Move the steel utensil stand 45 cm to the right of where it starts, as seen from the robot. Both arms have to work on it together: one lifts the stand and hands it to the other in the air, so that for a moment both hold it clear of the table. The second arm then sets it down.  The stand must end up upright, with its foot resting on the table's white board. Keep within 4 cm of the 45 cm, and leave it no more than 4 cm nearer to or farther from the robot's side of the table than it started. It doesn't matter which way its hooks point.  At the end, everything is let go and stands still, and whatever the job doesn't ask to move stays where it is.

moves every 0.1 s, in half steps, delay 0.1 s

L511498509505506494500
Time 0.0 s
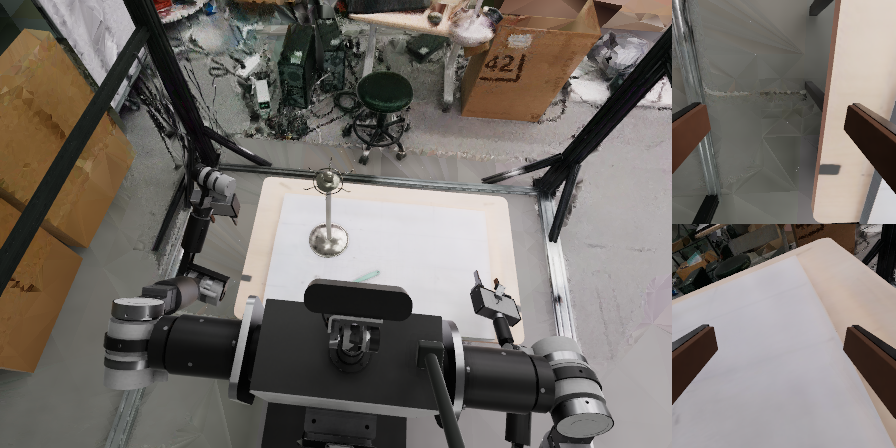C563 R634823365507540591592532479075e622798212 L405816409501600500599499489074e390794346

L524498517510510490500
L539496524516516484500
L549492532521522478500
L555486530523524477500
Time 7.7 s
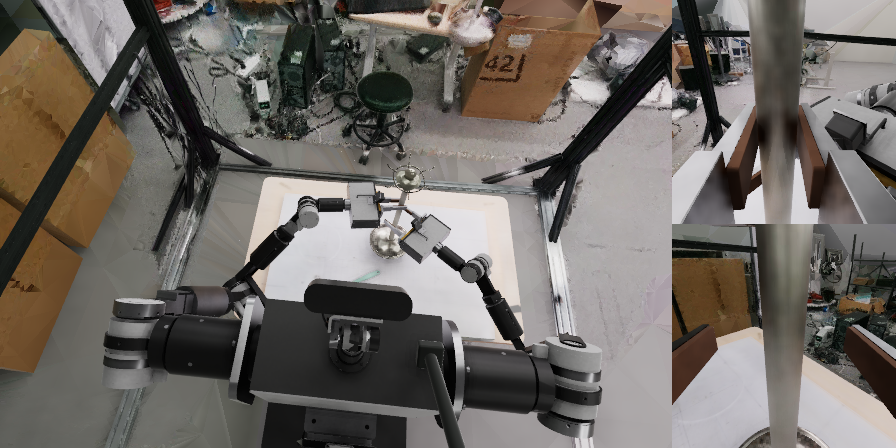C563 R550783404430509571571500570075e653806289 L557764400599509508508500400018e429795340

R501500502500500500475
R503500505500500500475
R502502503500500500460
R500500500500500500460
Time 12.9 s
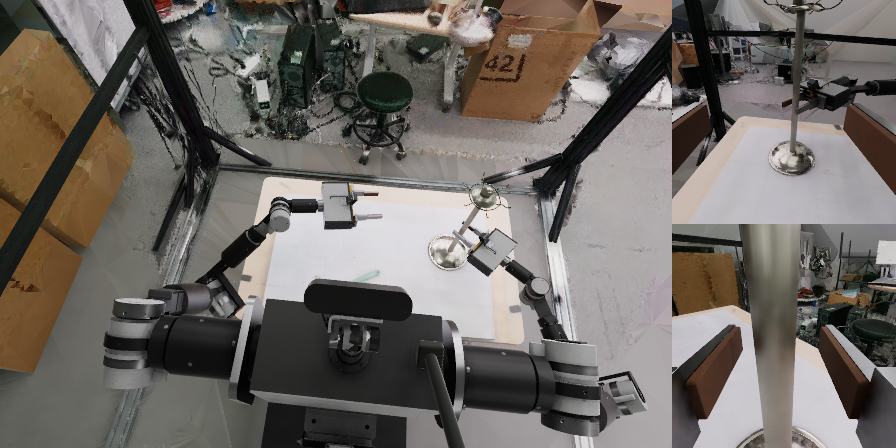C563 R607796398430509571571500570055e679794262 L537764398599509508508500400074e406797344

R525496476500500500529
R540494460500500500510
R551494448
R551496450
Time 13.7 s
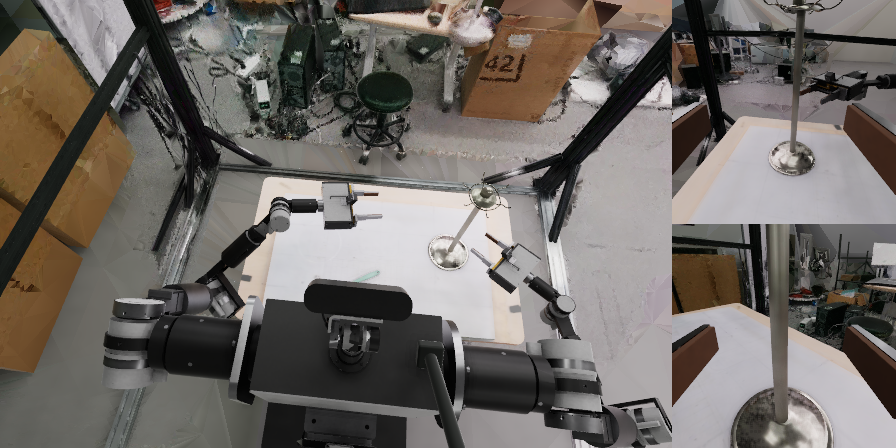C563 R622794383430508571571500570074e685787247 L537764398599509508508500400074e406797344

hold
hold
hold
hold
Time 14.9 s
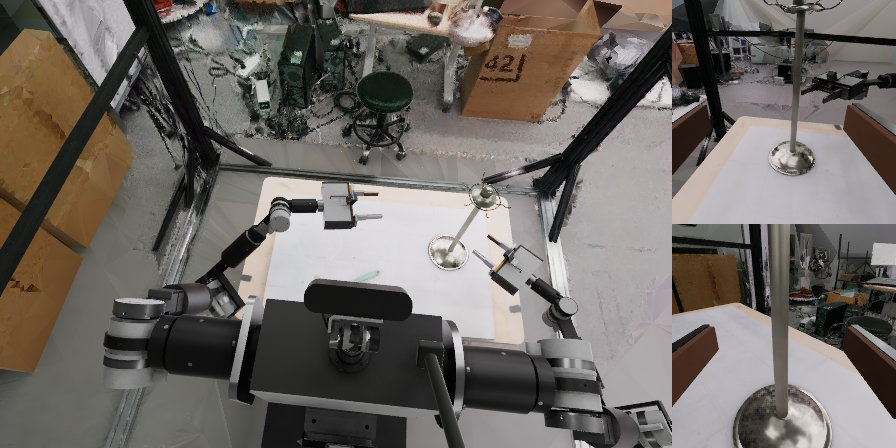C563 R622794383430509571571500570074e685787246 L537764398599509508508500400074e406797344

hold
hold
hold
hold
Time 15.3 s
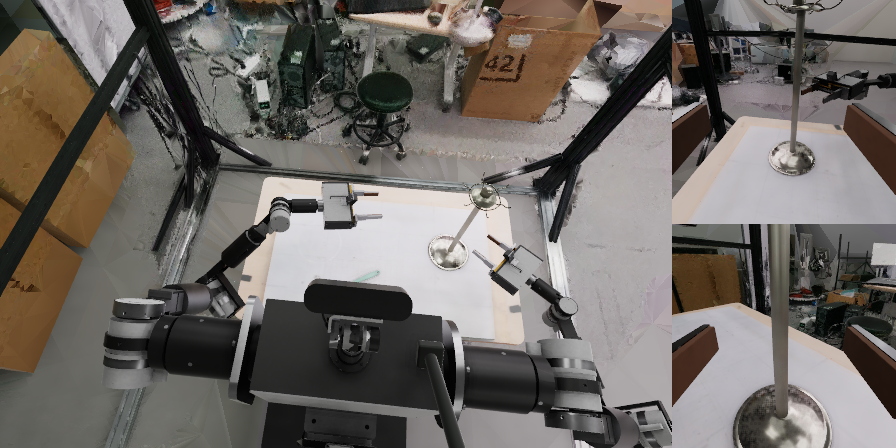C563 R622794383430509571571500570074e685787246 L537764398599509508508500400074e406797344

done
